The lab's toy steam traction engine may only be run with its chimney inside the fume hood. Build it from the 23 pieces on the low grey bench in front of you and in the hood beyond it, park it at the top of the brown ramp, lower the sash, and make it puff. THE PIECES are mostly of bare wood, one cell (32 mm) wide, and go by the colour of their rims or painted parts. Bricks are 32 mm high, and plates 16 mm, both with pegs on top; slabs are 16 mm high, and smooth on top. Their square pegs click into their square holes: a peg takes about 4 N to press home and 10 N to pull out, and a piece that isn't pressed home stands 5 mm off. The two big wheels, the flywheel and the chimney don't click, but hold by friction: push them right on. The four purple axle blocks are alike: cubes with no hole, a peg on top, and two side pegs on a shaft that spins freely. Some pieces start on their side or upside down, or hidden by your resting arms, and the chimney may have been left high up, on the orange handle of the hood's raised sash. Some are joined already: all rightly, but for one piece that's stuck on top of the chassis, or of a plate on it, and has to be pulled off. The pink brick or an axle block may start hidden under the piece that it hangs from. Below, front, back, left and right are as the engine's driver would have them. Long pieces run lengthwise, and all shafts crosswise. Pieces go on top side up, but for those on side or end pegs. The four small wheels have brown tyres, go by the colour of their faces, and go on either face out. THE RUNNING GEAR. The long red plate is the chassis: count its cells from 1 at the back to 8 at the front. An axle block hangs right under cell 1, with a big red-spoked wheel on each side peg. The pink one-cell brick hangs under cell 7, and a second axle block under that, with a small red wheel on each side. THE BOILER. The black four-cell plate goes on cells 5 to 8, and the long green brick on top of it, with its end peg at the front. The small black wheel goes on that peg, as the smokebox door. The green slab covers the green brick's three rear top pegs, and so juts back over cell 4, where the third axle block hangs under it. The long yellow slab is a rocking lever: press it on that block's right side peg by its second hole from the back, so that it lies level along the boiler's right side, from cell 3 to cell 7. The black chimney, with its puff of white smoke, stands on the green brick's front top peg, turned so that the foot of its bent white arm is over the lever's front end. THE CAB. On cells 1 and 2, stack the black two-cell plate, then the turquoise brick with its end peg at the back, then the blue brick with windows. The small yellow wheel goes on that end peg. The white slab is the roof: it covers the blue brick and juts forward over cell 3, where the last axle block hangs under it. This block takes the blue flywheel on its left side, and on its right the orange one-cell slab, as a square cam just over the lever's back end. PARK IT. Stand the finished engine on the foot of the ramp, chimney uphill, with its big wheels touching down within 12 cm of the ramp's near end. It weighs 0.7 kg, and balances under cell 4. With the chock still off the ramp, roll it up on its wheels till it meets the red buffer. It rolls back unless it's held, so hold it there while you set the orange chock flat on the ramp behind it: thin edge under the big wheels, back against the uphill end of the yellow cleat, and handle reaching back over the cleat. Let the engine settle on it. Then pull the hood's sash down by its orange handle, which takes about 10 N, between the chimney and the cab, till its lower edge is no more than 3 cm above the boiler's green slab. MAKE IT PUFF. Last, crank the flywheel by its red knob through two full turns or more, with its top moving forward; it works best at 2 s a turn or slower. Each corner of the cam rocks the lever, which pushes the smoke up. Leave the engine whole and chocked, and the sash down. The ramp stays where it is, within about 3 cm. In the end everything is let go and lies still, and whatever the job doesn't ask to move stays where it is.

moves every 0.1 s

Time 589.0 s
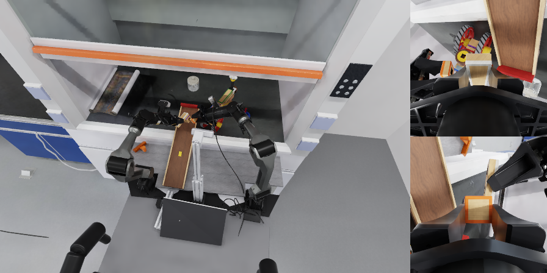C554 R487727439414549516451413504031 L470732440568560542428545553031

R494508507
R494508507
R494508507
R494508508
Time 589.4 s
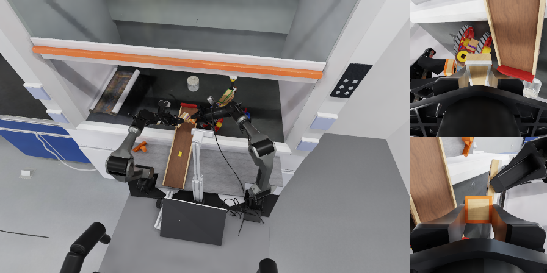C554 R486728439414549515451413504031 L470732440568560542428545553031

R495506508
R496504507
R497503507
R497503506
R497503506
